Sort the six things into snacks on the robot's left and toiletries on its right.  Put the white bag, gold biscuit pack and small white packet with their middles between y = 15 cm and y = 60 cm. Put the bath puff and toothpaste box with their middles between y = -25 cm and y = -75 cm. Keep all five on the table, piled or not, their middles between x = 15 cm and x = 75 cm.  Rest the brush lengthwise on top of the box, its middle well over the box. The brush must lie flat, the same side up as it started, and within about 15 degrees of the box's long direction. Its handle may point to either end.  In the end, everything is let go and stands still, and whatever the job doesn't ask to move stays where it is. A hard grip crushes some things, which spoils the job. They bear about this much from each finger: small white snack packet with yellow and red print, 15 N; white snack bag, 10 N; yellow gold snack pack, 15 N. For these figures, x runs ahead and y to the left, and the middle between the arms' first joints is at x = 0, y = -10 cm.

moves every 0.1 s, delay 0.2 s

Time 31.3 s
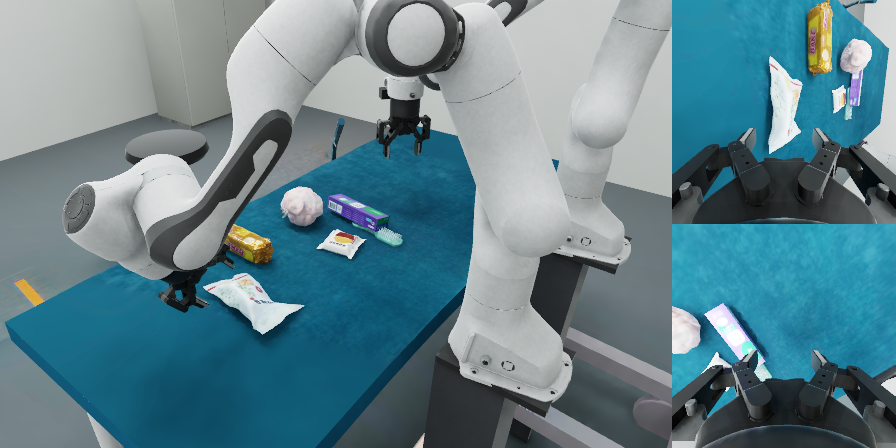C531 R540634558501600501597499526073e637511528 L442646439535578551554438557076e517529427

R459526490499481500500 L499503501
R456527490499479500500 L499502500
R460524492499481500500 L499502500
R461524493500482501500
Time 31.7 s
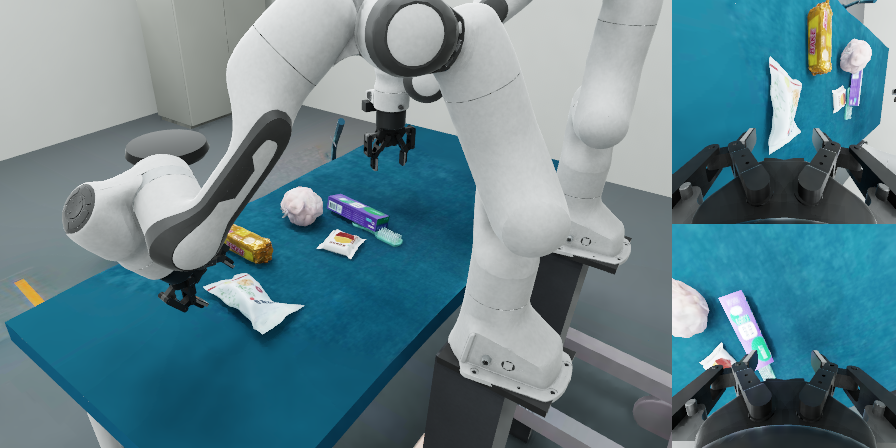C531 R531640554501600500590499543073e626513530 L442646439535578551554438557076e517529427

R464523495500484501500
R467520496501485501500
R470518497501486501500
R476513498501489501500
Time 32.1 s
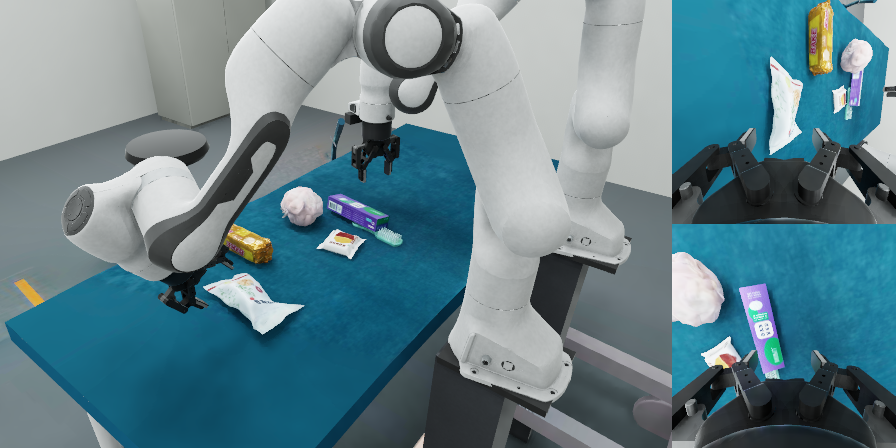C531 R523646551501600499582500557073e617516533 L442647439536578551554438557076e517530427

R478511499501491501500
R481509500501492501500
R481509500501493501500
R482509499501493501500
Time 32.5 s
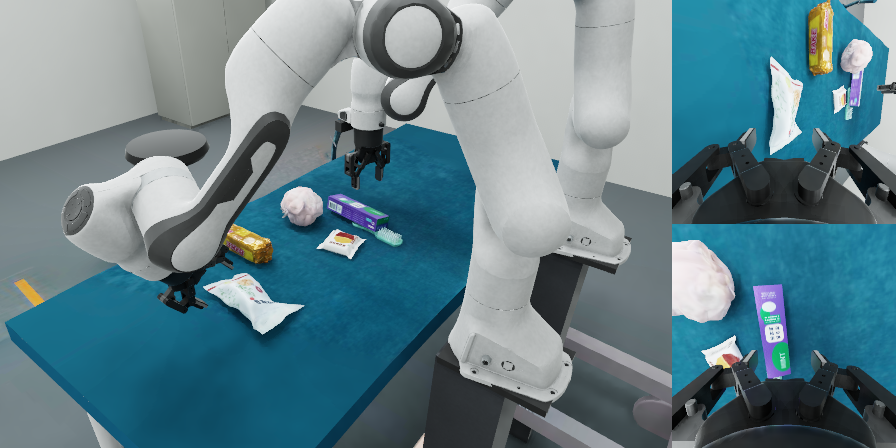C531 R518650550501600499577500564073e612518534 L442647439535578551554438557076e517530427

R482509499501493501500
R482509499501493501500
R484508500501494502500
R486506501501495502500
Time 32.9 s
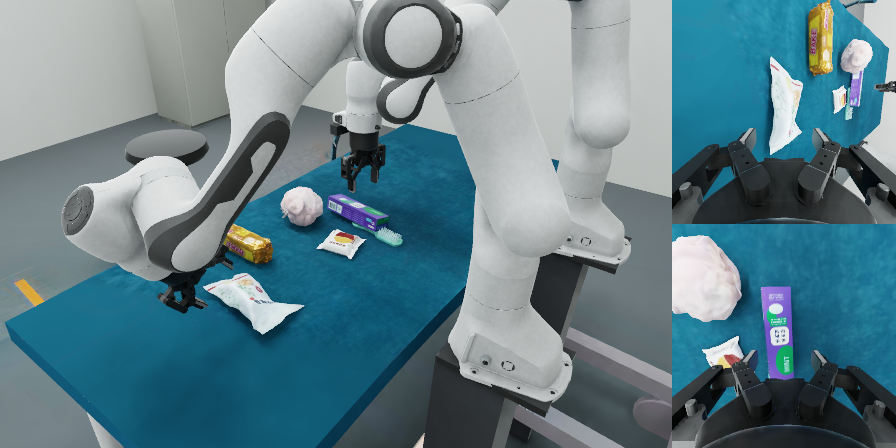C531 R515651549502600499574499567073e609519535 L442647439536578551554438557076e517530427

R489505501501496501500
R490503502501497501500
R491502502501497501500
R491502502
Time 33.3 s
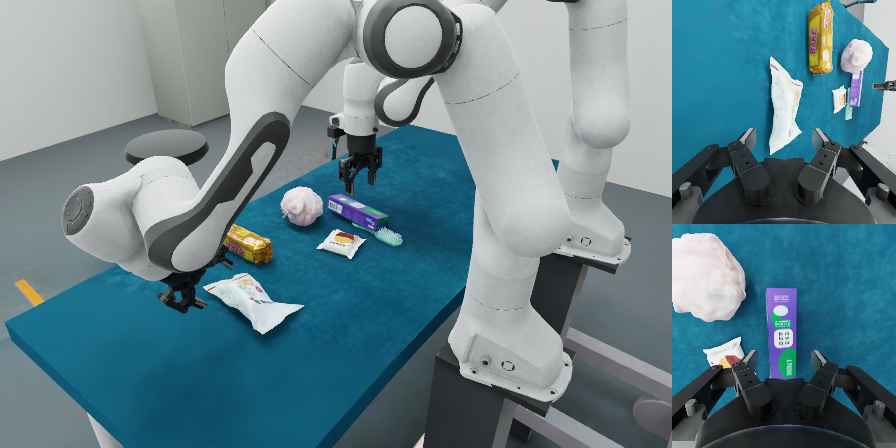C531 R514652549501600499573500569073e608520535 L442647439536578551554438557076e517530427

R493502501
R495503501
R497502500
hold
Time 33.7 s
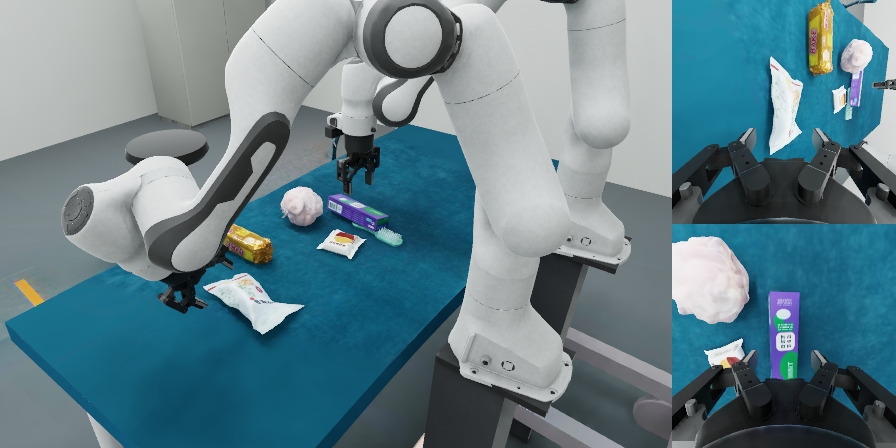C531 R512653549501600500571500570073e607521535 L442647439536578551554438557076e517530427

hold
hold
hold
hold
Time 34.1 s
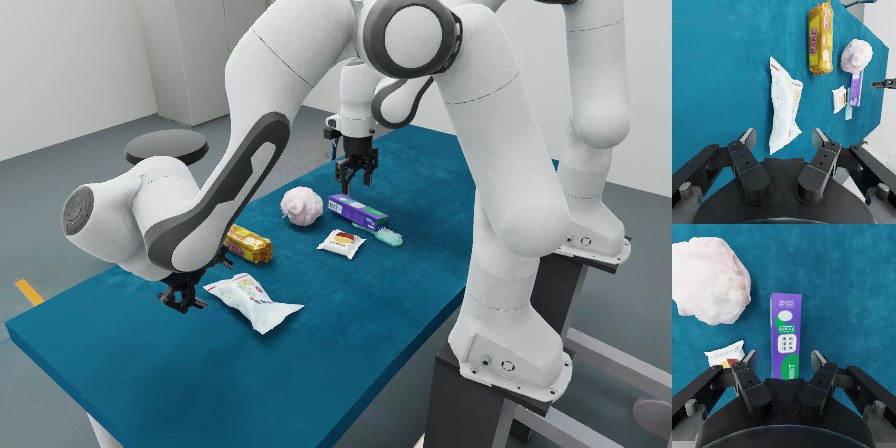C531 R512653549500600500571500570073e606521536 L442647439536578551554438557076e517530427

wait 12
R502508500
R502517499
R502527499
R502535499
R501535500
R500533500
R499528501
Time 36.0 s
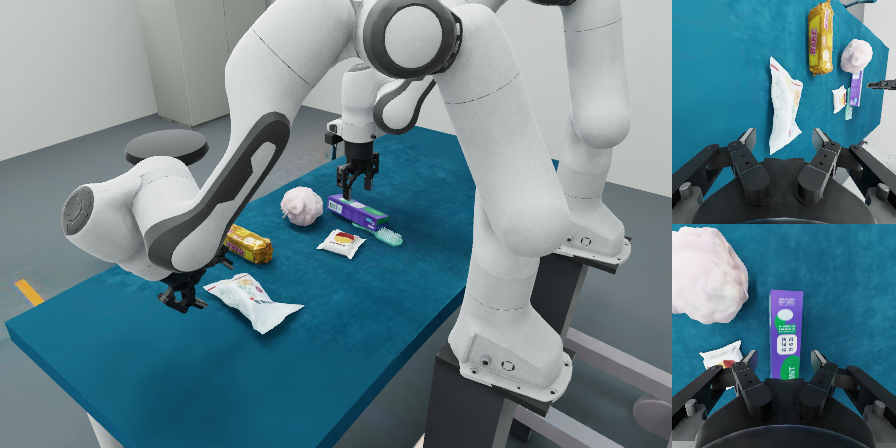C531 R513660548500600500570500571073e603523537 L442647439536578551554438557076e517530427

R498524502
R498520503
R498516503
R498515503
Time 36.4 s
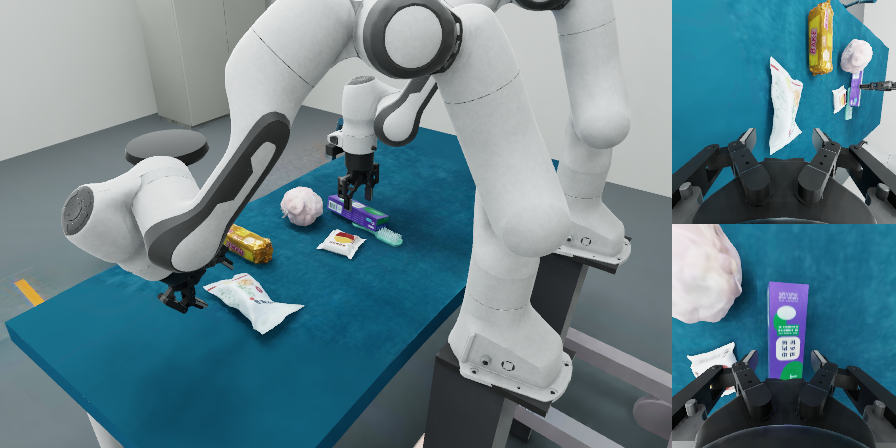C531 R513665548500600499570500572073e601525538 L442647439536578551554438557076e517530427

R497515503
R497516503
R497516503
R497514503
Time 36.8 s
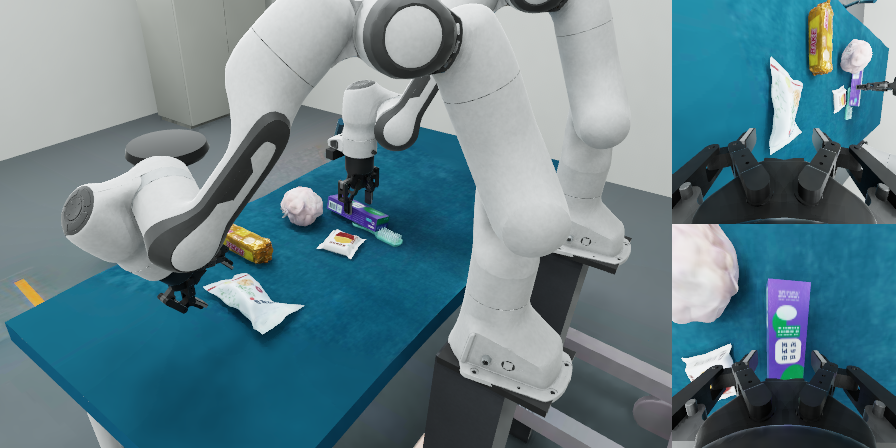C531 R513667548500600499570500572073e599526538 L442646439535578551554438557076e517529427

R497511504
R497509504
R496507503
R496507503
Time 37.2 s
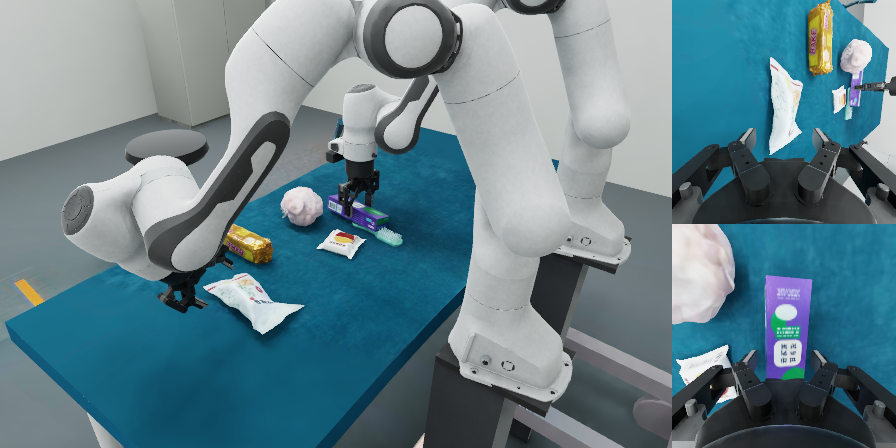C531 R514669548500600499570500572073e598527538 L442646439535578551554438557076e517529427

R496507503
R496507503
R497505502
R497503500
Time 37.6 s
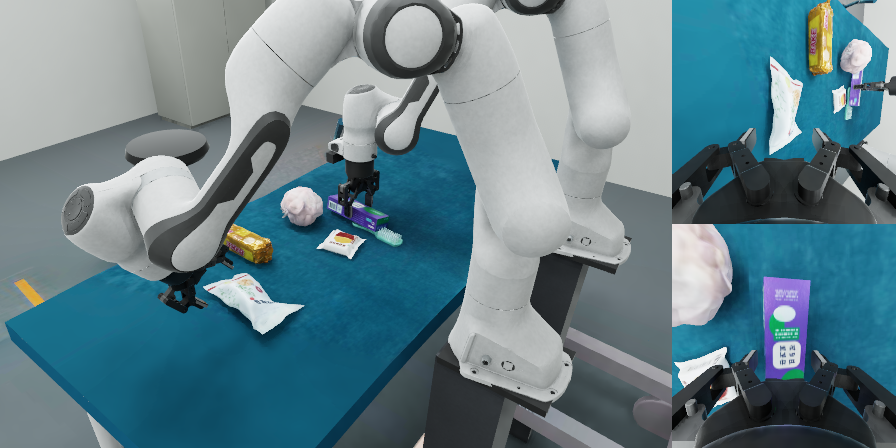C531 R513670549500600500571500571073e597528539 L442647439536578551554438557076e517529427

R498501500
hold
hold
hold
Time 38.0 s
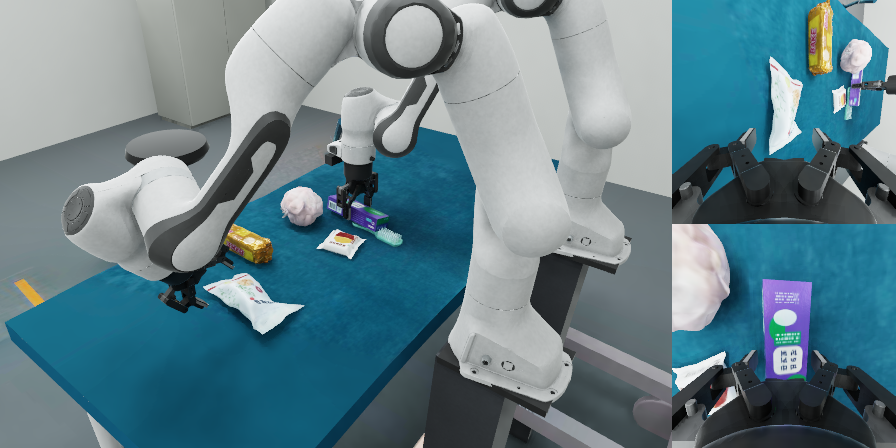C531 R512671549500600500571500570073e596529539 L442646439536578551554438557076e517529427

hold
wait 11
R502499500500500500460
R502499500500500500460
R502499500500500500460
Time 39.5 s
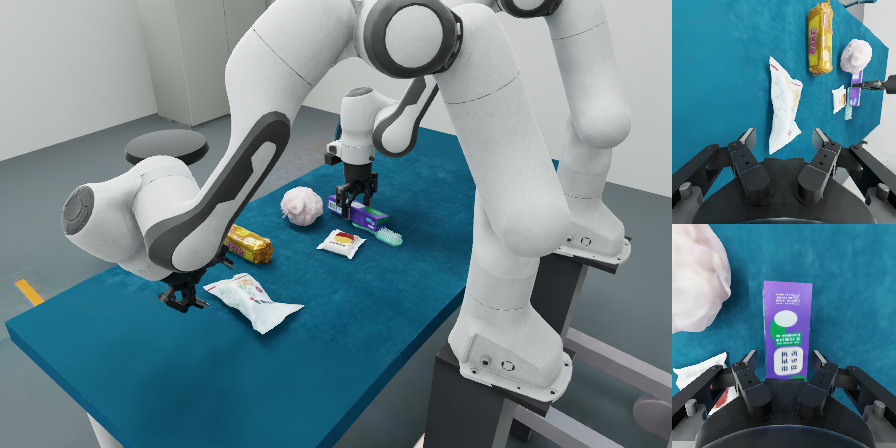C531 R512671549500600500571500570063e596529539 L442646439536578551554438557076e517529427

R502499500500500500460
R502499499500500500460
R502500499500500500460
R501500499500500500460
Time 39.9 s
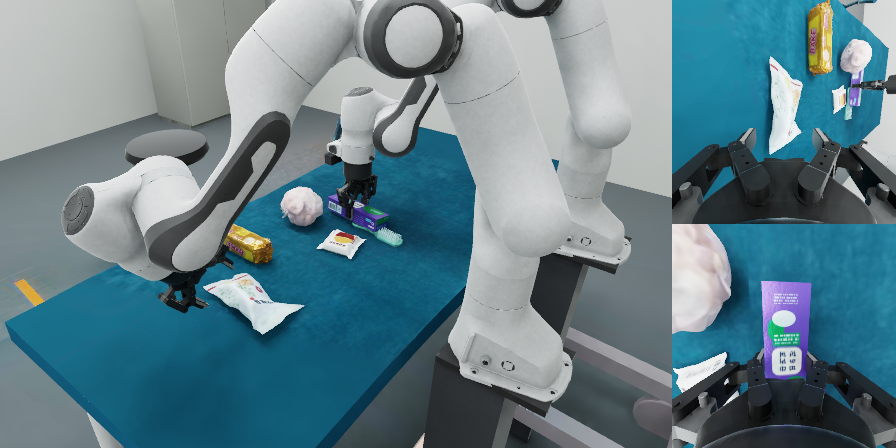C531 R512671549500600500571500570046e596529539 L442646439536578551554438557076e517529427

R501500500500500500460
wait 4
R499491500
R499481500
R499467500
R501456500
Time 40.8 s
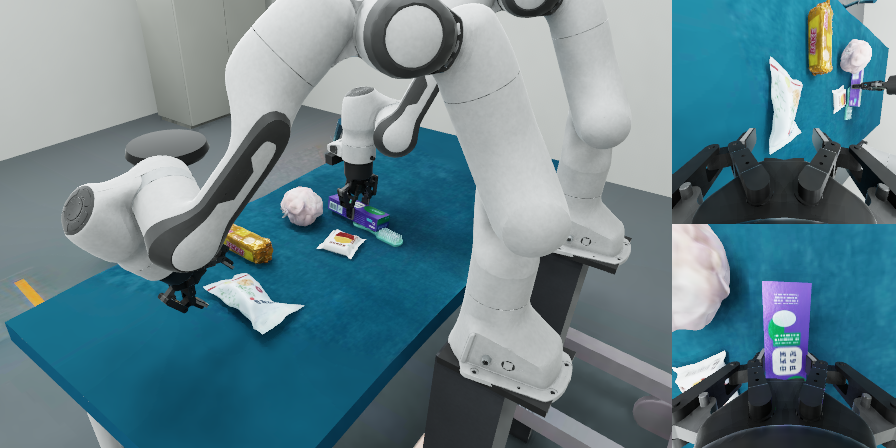C531 R513670549500600500571500570045e598527538 L442646439536578551554438557076e517529427

R504443500
R508435500
R520448507
R532465514497500499490
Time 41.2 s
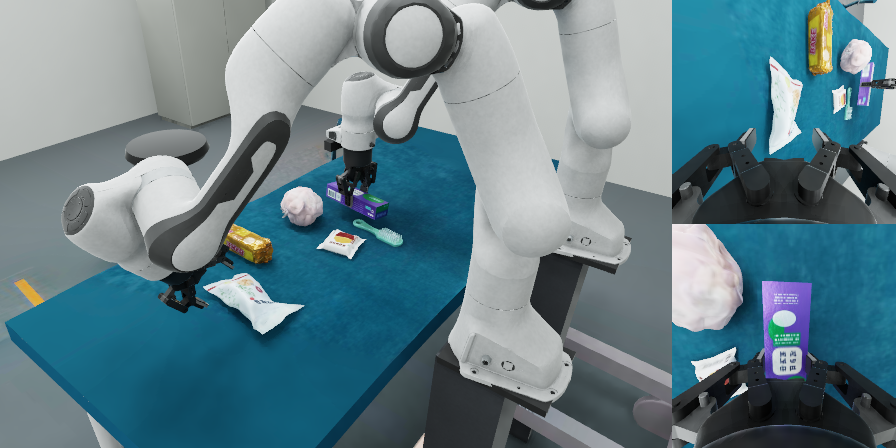C531 R512655551499600503571499570045e606522536 L442646439536578551554438557076e517529427

R540483518496499499490
R545496521496499498490
R545501521497499498490
R542502521497499500490
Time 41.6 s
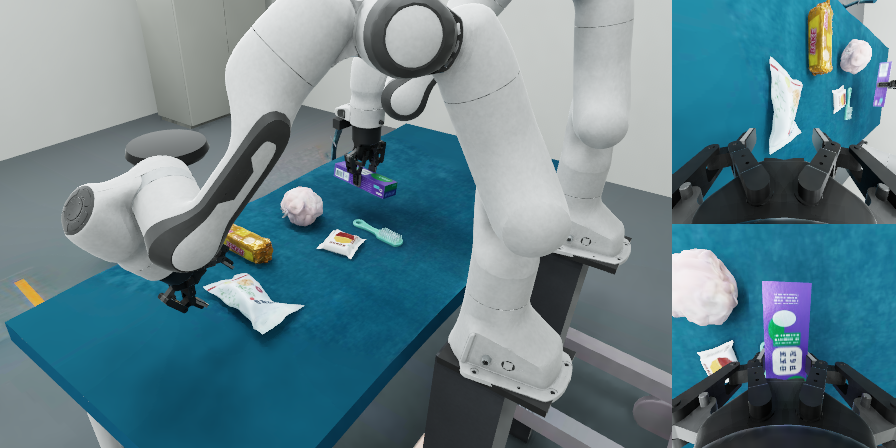C531 R523649557501600502572498570045e615517535 L442646439536578551554438557076e517529427

R540502522497499501490
R538501523497499502490
R538501524498499502490
R538501525498499502490
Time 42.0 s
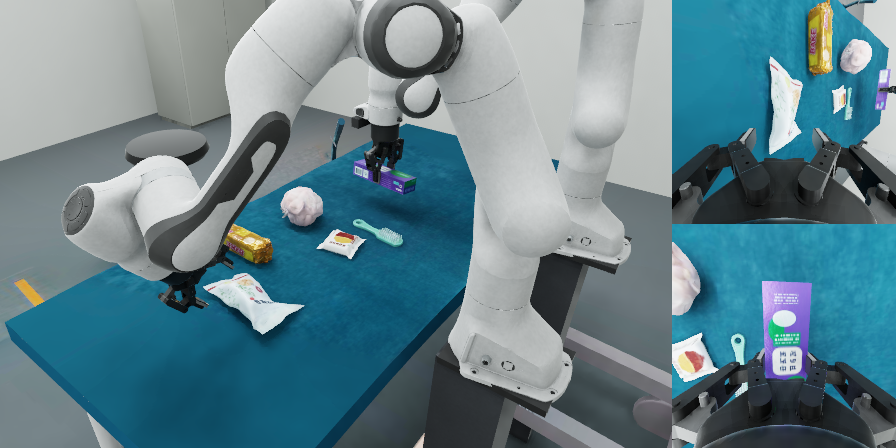C531 R534650564502600502572497570045e620515535 L442646439536578551554438557076e517529427

R538502524498499503490
R537502524498499503490
R536506524498499503490
R536509524498500503490
